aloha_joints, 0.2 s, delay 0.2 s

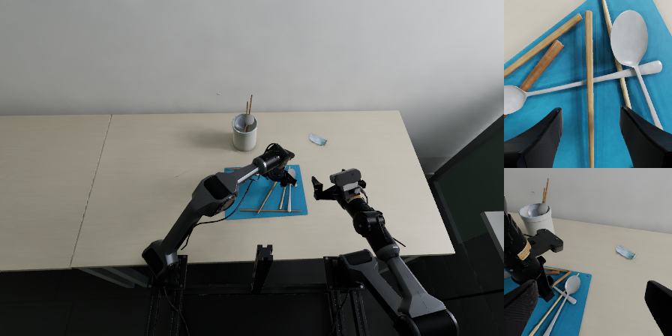R joints 13 42 -22 14 10 -16, 252 -233 245, 87 23 -44, 26 -97 1, 100. L joints -51 139 -118 3 67 -20, 341 -80 51, 12 -7 -99, -50 -87 1, 55. Camera -188 39 1046, 51 -2 -86, 0 -100 2
[-0.882, 2.426, -2.051, 0.051, 1.164, -0.353, 0.55, 0.221, 0.738, -0.388, 0.243, 0.170, -0.283, 1.00]

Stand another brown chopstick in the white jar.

[-0.883, 2.430, -2.033, 0.052, 1.147, -0.356, 0.22, 0.221, 0.738, -0.388, 0.243, 0.170, -0.283, 1.00]
